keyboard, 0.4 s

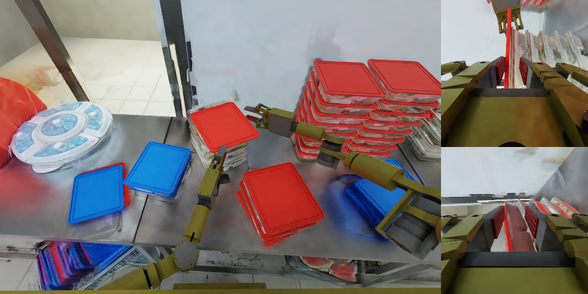R 121 582 695, -75 21 62, 15 98 -14, 35. L 9 579 474, 27 1 96, 0 100 -1, 25. Base. Head 0 49. Camera 810, 0 76 65, 100 0 0

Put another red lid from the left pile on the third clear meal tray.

R> z2 L> d49 f1
